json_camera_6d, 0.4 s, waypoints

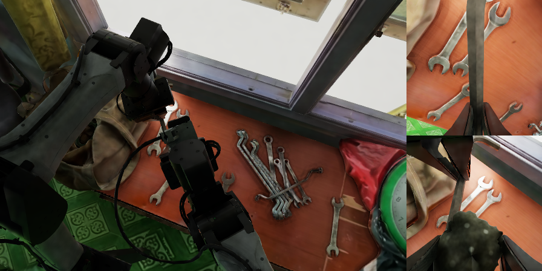R -51 22 619, -32 -47 83, 91 -39 13, 47. L -103 -49 670, 16 33 93, 94 -35 -3, 10. Camera 767, 0 -35 -94
{"right": {"position": [-0.051, 0.022, 0.619], "rotation": [-0.256, -0.796, -0.549, 0.913, -0.386, 0.133], "gripper": 0.047}, "left": {"position": [-0.103, -0.049, 0.670], "rotation": [-0.311, -0.876, 0.368, 0.937, -0.348, -0.035], "gripper": 0.010}}

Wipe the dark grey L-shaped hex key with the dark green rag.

{"right": {"position": [-0.042, 0.025, 0.599], "rotation": [-0.268, -0.803, -0.532, 0.907, -0.397, 0.142], "gripper": 0.004}, "left": {"position": [-0.103, -0.048, 0.669], "rotation": [-0.313, -0.876, 0.366, 0.936, -0.351, -0.038], "gripper": 0.000}}
